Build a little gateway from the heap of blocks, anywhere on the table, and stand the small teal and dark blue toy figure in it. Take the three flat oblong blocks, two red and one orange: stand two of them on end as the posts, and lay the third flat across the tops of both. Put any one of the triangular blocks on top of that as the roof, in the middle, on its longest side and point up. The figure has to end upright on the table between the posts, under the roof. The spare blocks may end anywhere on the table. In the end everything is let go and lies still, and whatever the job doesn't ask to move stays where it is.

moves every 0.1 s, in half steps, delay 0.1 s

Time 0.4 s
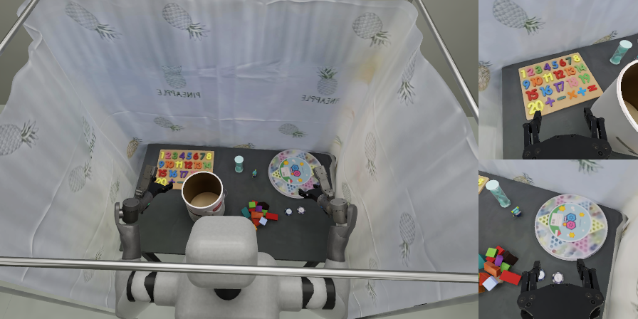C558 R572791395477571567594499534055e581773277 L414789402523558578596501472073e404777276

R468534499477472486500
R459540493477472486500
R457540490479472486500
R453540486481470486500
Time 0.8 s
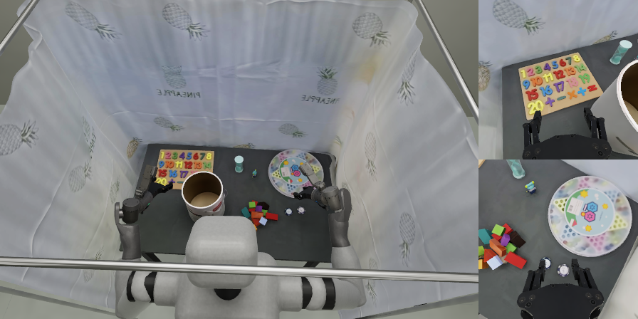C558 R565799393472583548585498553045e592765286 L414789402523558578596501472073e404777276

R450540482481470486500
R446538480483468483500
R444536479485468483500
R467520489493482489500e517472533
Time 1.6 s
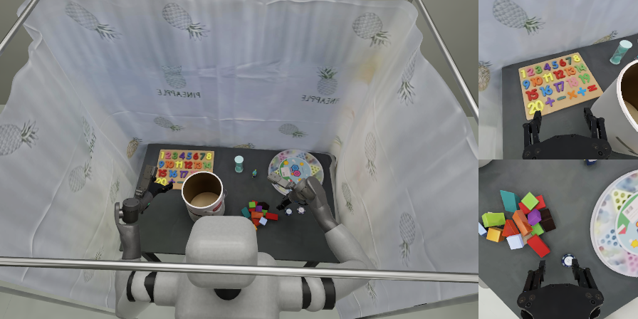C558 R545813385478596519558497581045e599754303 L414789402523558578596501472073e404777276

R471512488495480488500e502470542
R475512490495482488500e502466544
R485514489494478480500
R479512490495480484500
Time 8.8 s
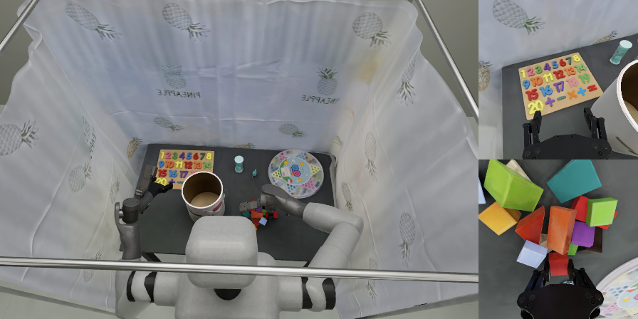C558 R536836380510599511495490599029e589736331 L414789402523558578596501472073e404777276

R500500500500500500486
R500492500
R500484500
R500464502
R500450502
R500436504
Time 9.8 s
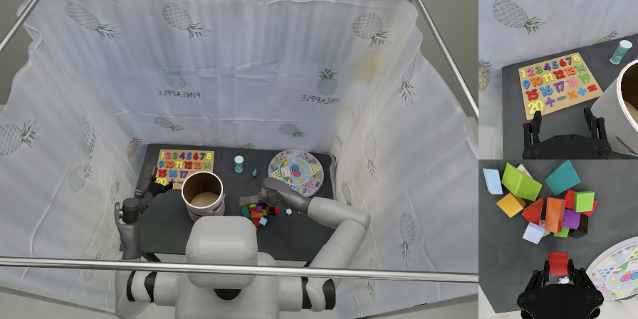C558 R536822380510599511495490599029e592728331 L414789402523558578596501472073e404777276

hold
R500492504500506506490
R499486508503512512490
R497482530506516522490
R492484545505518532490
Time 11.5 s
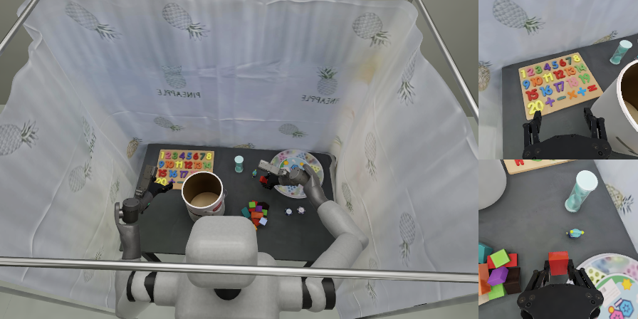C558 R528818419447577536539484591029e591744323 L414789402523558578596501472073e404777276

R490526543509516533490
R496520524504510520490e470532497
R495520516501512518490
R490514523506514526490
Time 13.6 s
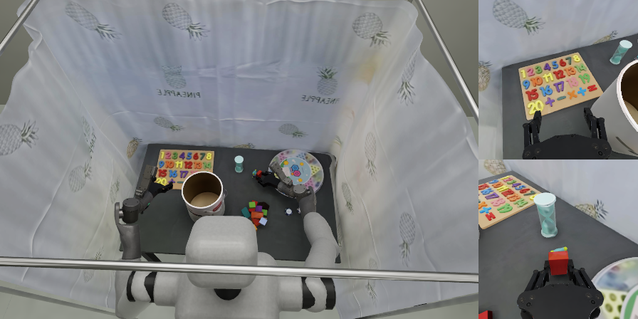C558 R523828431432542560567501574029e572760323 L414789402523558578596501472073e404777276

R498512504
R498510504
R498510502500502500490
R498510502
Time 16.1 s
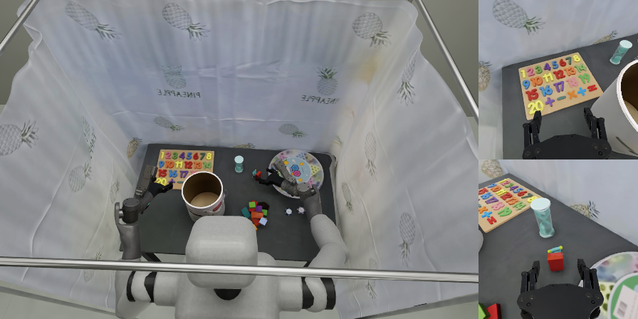C558 R527822431435546561570506571066e581759318 L414789402523558578596501472073e404777276

R503406510478516504500
R488420479474518504500
R476448450474516502500
R471466438476514502500e508524457
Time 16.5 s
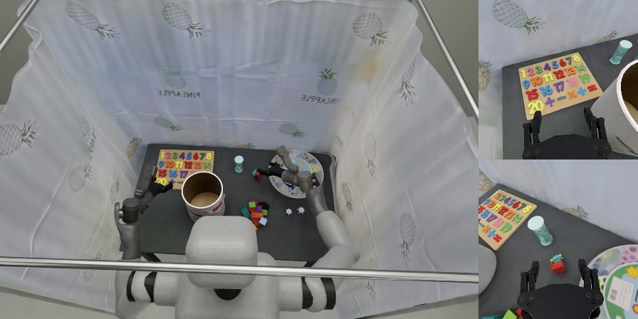C558 R528807430442556560579520558068e588756315 L414789402523558578596501472073e404777276

R476482452484508501500e497526466
R474486452484510503500
R471490442478516502500
R470490452484510503500
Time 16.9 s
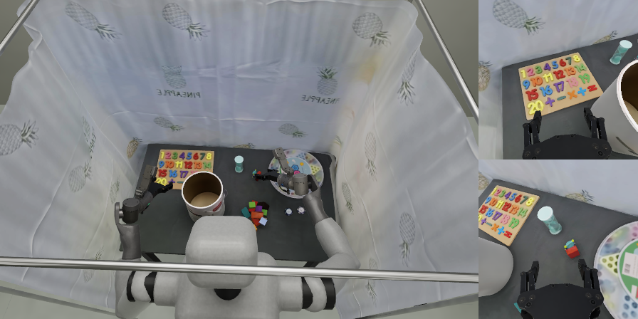C558 R524804420449565556585528546068e588760309 L414789402523558578596501472073e404777276

R470494452482510501500
R473498444472516498500
R469492462484510503500e477518492
R471494468484510503500e472518496
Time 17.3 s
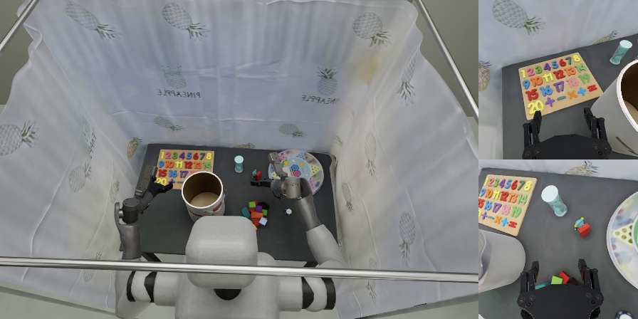C558 R518803409453574549588534533068e580768304 L414789402523558578596501472073e404777276

R484508457473516494500
R462502455470518499500
R468506458469518493500
R473512462469518489500
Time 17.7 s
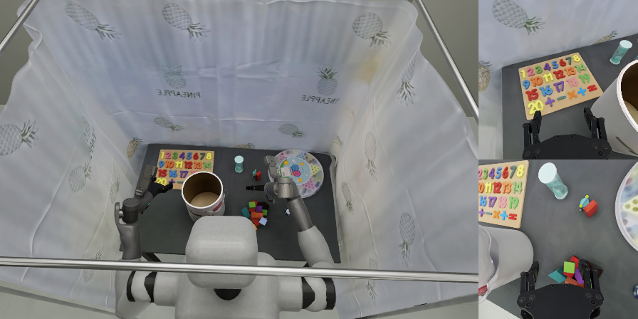C558 R515806400461583539592536516068e574770306 L414789402523558578596501472073e404777276

R471516466469520487500e537450563
R479530470474518480500e581412586
R508542477481516465500
R508546473493510464500
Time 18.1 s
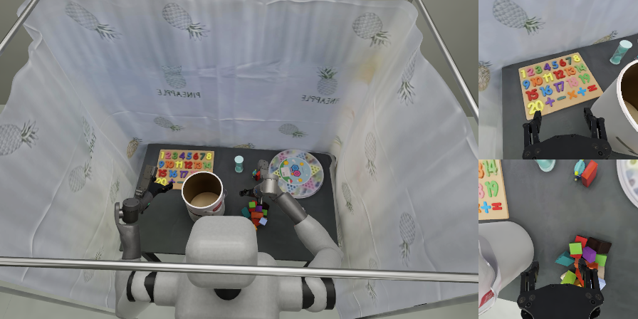C558 R509811392475594524596527495068e578762316 L414789402523558578596501472073e404777276

R514548473505508461500
R517542468509506467500e512446543
R518530472514502473500
R513514489511500485500
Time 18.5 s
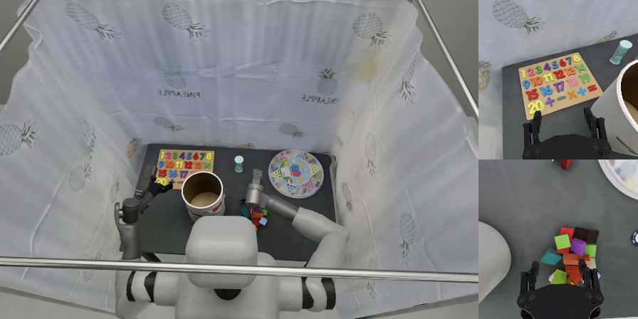C558 R512821386500596527599503488068e581750327 L414789402523558578596501472073e404777276

R509510487509498489500
R513508489513502487500e504470520
R513512483513500487500e500464526
R511508489513498487500
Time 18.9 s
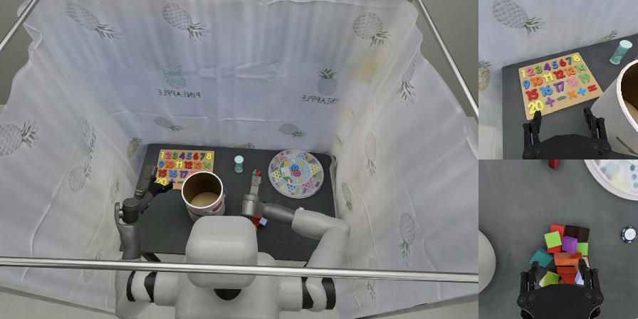C558 R515823383509594534599496486068e582746329 L414789402523558578596501472073e404777276

R509506491509500489500
R505504492507500493500
R506500496510500495500
R505500494509500493500e492472521
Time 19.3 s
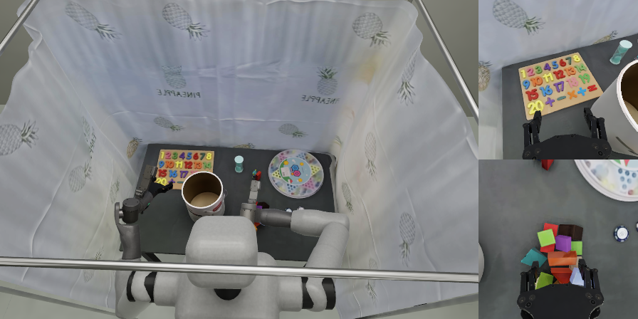C558 R517825381516590541598489485068e581742333 L414789402523558578596501472073e404777276

R505500492507500493500e486468525
R504498496509498493500
R502498500506498498500
hold
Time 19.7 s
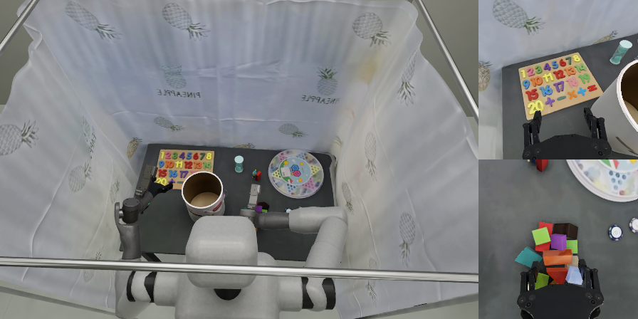C558 R519826379520587546598486485068e579737337 L414789402523558578596501472073e404777276

R500496502e495486508
R500498502e495486508
R496496504
hold
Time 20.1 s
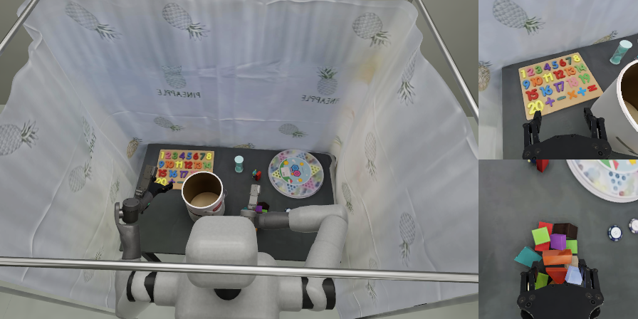C558 R519826379520586546598486485068e579736337 L414789402523558578596501472073e404777276

hold
hold
hold
hold
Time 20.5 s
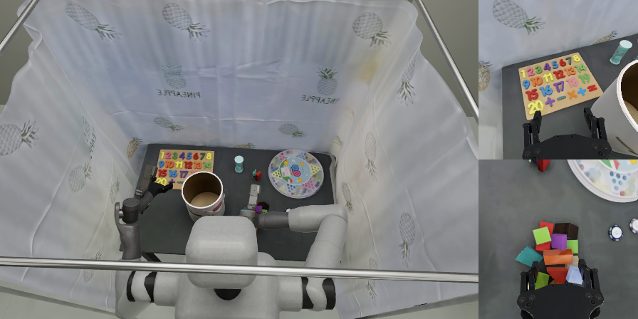C558 R519826379520586546598486485068e578736338 L414789402523558578596501472073e404777276

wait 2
R502506502514498497500
R502512504526496496500
R503528492520496496500
R506534496514496497500e477504510
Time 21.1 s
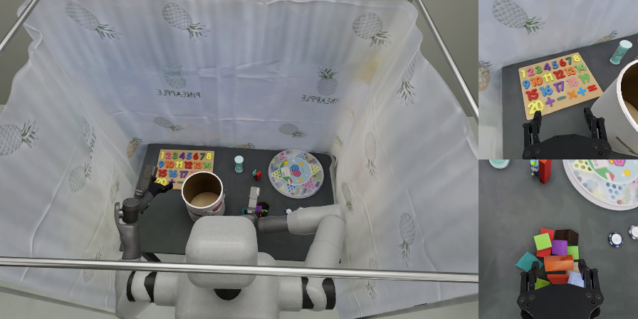C558 R519826381520581556598486484068e577737338 L414789402523558578596501472073e404777276

R508532501506498498500e477494514
R507522507
R505514508
R504512504
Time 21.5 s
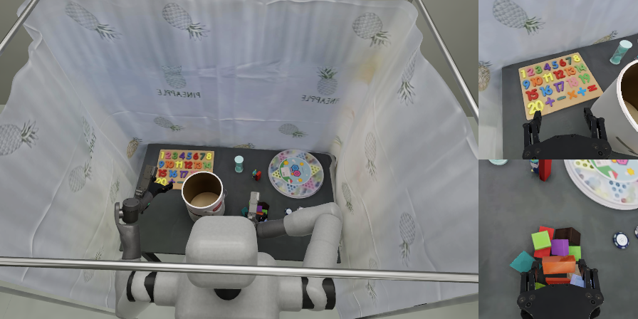C558 R520832381520577561598486485068e574737339 L414789402523558578596501472073e404777276

R502508500500500500475e489490509
R502504498500500500475e489488511
R500498504502500498484
R502498500500500498487
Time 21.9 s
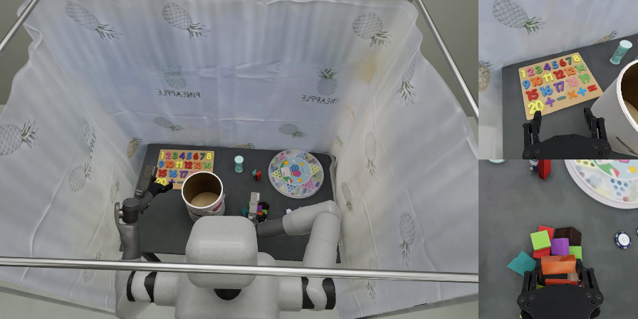C558 R520833381520577561598486485057e572736340 L414789402523558578596501472073e404777276

R500500500500500500487
R500500500500500500487
R498494502
R494486502
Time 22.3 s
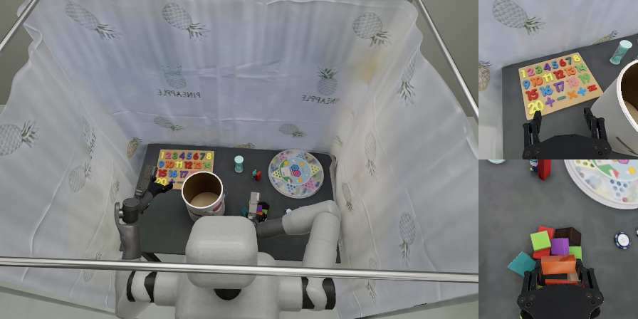C558 R520833381521577561598486485057e572735341 L414789402523558578596501472073e404777276

R488466505
R487450507e492454521
R489434509e494438523
R489422511
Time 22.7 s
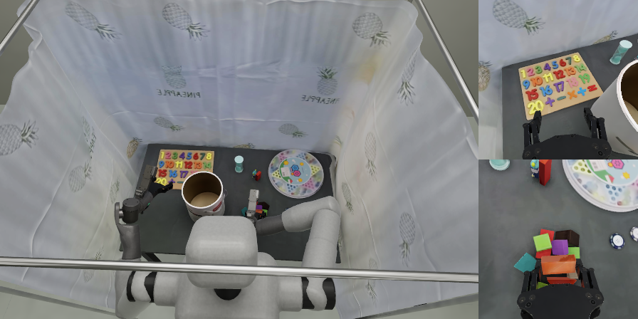C558 R519826382521577560598485484057e571731342 L414789402523558578596501472073e404777276

R495450506
R496482504
hold
hold
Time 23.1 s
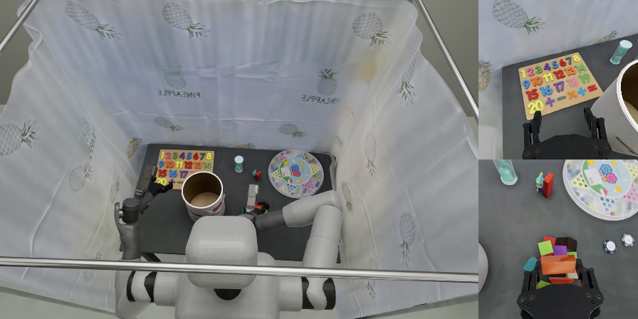C558 R518818383520577561598486485057e572725344 L414789402523558578596501472073e404777276

R502494498494496500490
R502488496488492499490
R514476495480486500490e532446495
R521472488472480500490e549436488
R539474487472478500490
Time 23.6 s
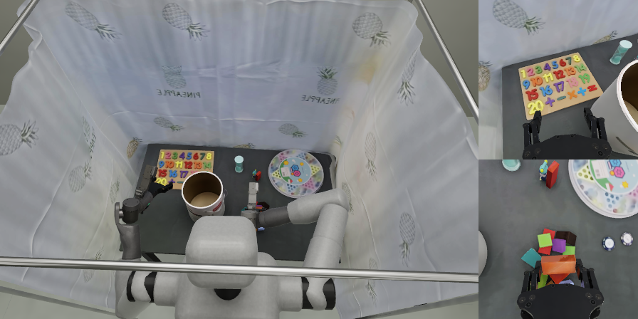C558 R519816380516584551599484496057e577719343 L414789402523558578596501472073e404777276

R545486480472480500490
R554500473472480500490
R558508471472480500490
R562522469470482499490e553502459
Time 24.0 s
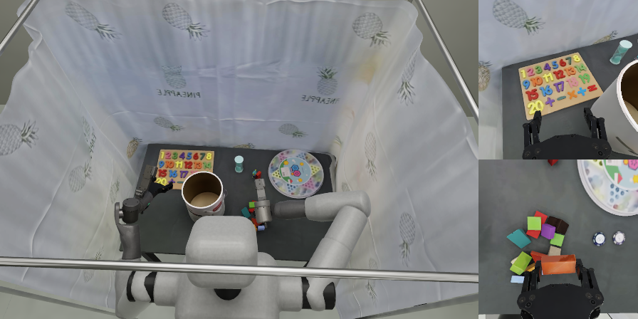C558 R528815375508594534598486515057e589710337 L414789402523558578596501472073e404777276

R558530471470480499490e545516464
R535524483482490501490
R531528485484492499490
R534540479476484500490
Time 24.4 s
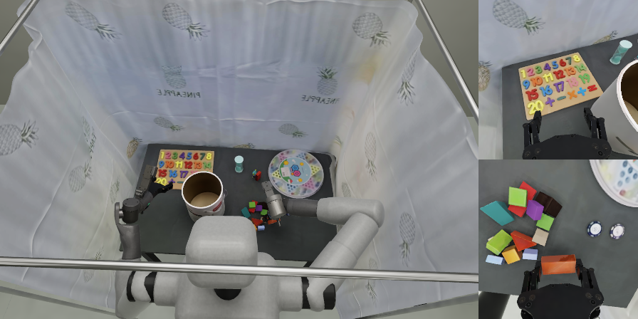C558 R537820369506598518595489530057e596711331 L414789402523558578596501472073e404777276

R533532485482490500490
R527532492484492497490e502522498
R519536488482488500490e494528502
R515538489482490500490
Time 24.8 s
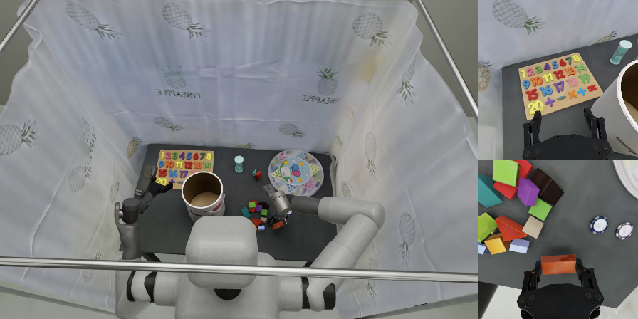C558 R543827366505600504591494540057e596713331 L414789402523558578596501472073e404777276

R509522493488494499490
R506520498490494499490
R506522498490492499490
R504516498492494499490
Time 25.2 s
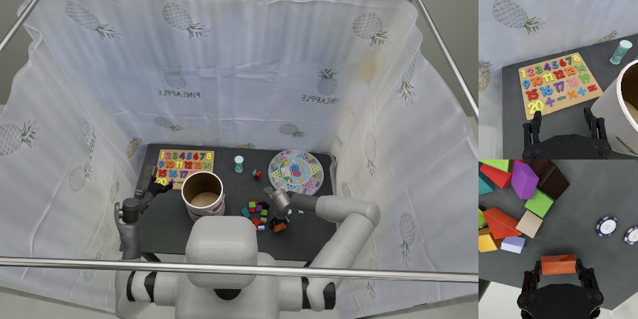C558 R544832365505600495589498546057e594716333 L414789402523558578596501472073e404777276

R502514498
R500514500
R500516498
R500514498
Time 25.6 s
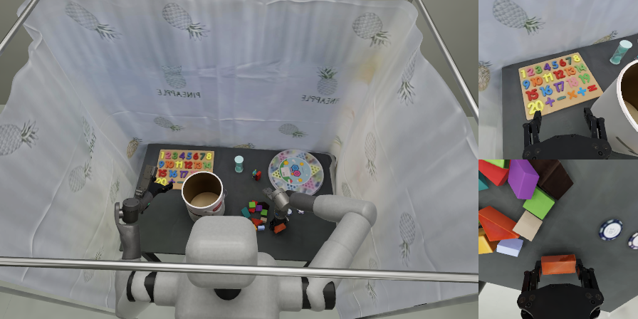C558 R545834365506600493588498547057e592717334 L414789402523558578596501472073e404777276

R500514498
R500514498
R502508498500500500516
R502504498500500500516
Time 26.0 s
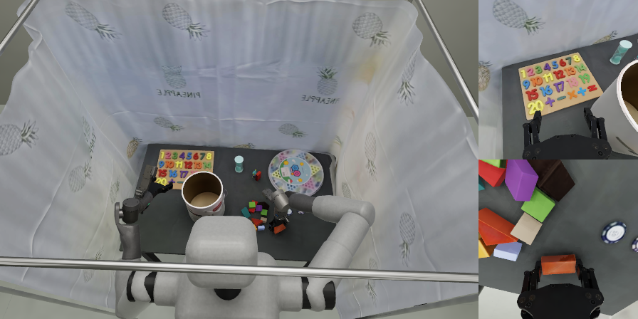C558 R545836365506600493588498547058e591719334 L414789402523558578596501472073e404777276

R500502500500500500513
hold
hold
hold
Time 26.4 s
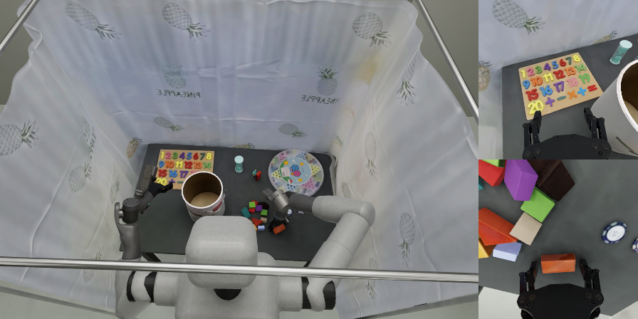C558 R545837365506600493588498547072e592719334 L414789402523558578596501472073e404777276

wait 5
R500496500
R500490500
R500480500
R500474502
R498478502502494504500
R498482500503488508500
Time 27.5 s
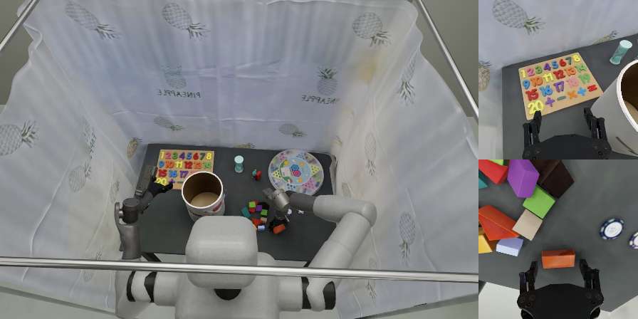C558 R545834365506600492588498547072e592717334 L414789402523558578596501472073e404777276

R492482499505478514473
R484480505507470515473e519478486
R477482512507468515482e506476498
R474484520509468513500
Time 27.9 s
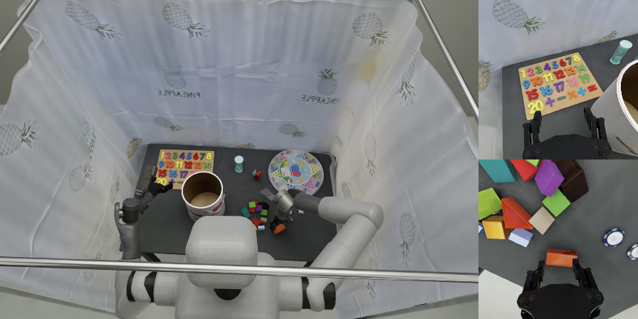C558 R542831365497600497577504563047e596715331 L414789402523558578596501472073e404777276

R470488527509468511500
R465490533507466509500
R463490541507466509500
R462488547509466509500
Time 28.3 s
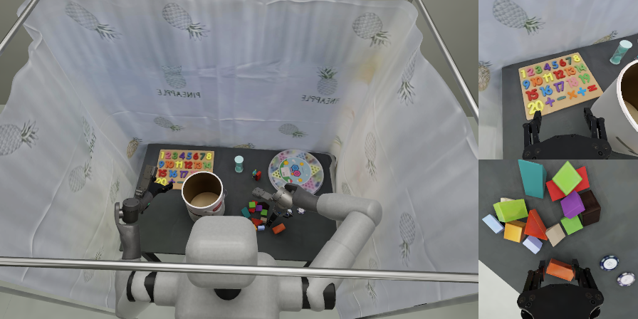C558 R535829371488599500559507581045e593712334 L414789402523558578596501472073e404777276

R464488549509466507500
R462486551506466505500
R464486551506466505500
R466486551508468505500e471504518
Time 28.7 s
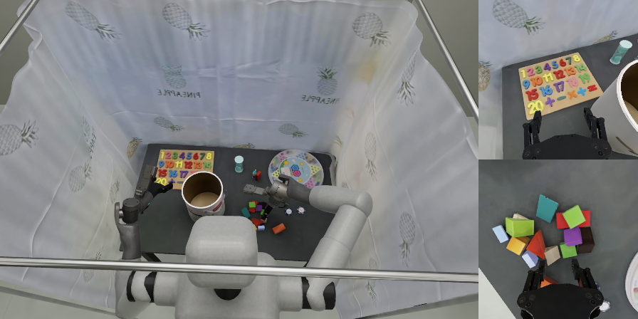C558 R527827380482598501536505593045e586710339 L414789402523558578596501472073e404777276

R481490532504480504500e489510507
R478494524502484506500
R480496526504478504500
R480494526504480502500
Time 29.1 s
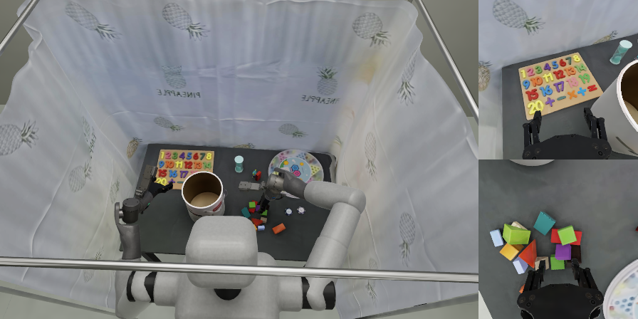C558 R522825386478598501519503598045e582710342 L414789402523558578596501472073e404777276

R490494519502488502500
R491498517502488502500
R493500515502486502500e492512503
R489500513502486502500e494514502
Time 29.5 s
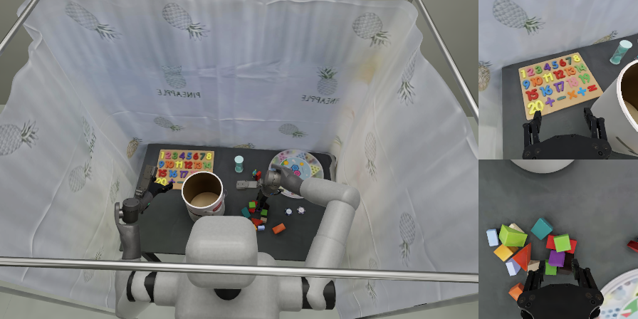C558 R520825390477597500507502600045e578710343 L414789402523558578596501472073e404777276

R489502511500488504500
R491502511502488504500
R493504509502486502500
R494508504502484502500
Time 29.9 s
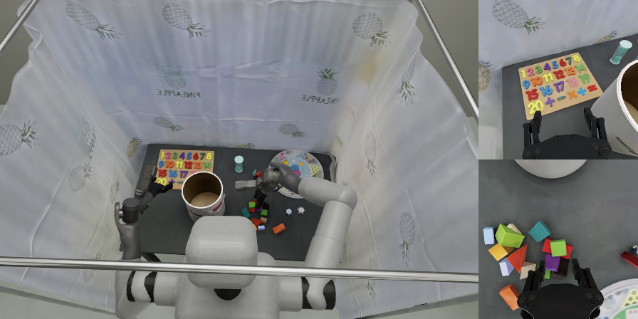C558 R518825392475597499497500600045e576712344 L414789402523558578596501472073e404777276

R494506504502490502500
hold
hold
hold
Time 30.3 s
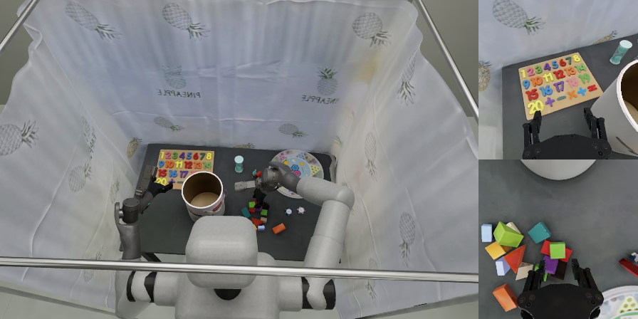C558 R517826392474597498491499600045e575713345 L414789402523558578596501472073e404777276

hold
R498520500
R496540498
R496540496
R498528498
R498516500
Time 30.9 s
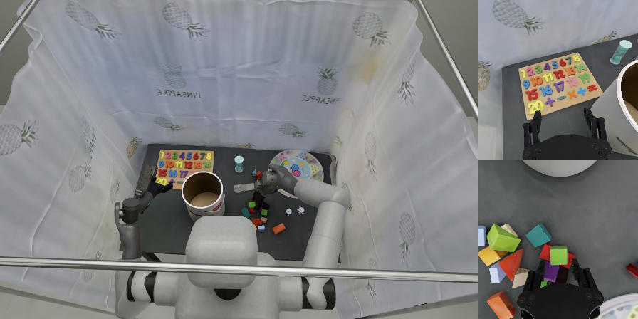C558 R516832392474597498491500600045e573717345 L414789402523558578596501472073e404777276

R500512500
R500506500500502500469e504512498
R500502502500502500469e504510498
R498498500500502500480
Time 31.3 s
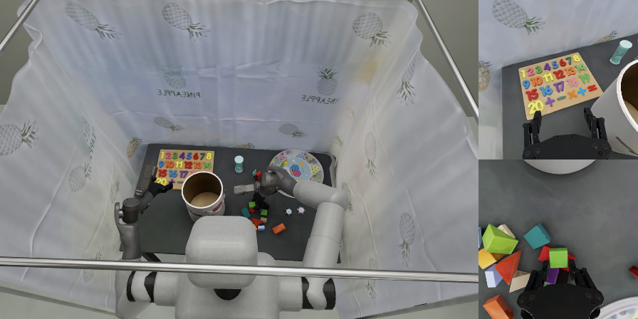C558 R516834392475597498491500600032e572719345 L414789402523558578596501472073e404777276

R500498500500500500487
R500498500500500500487
R500498502500500500487
R500492502
R500484502
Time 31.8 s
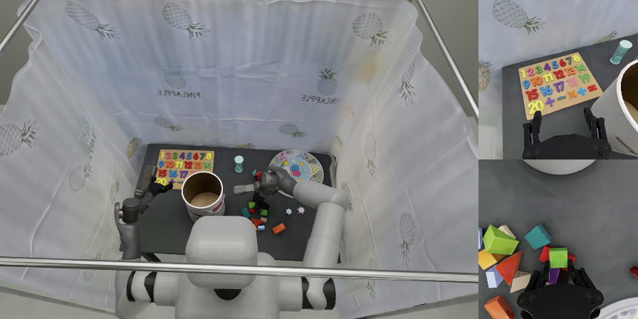C558 R516834392475597498492500600029e573719345 L414789402523558578596501472073e404777276

R500470502
R498462500
R498458502
R498460502
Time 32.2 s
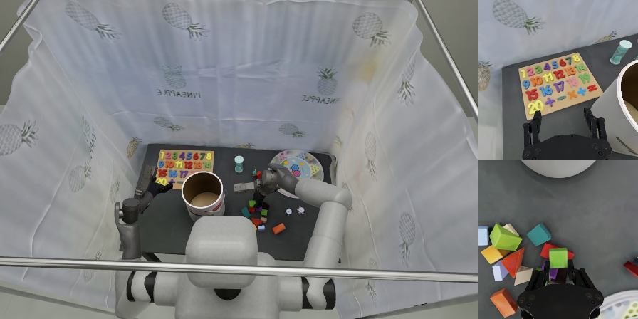C558 R517829392475597498492500600029e574716345 L414789402523558578596501472073e404777276

R498474502
R498490502
hold
hold
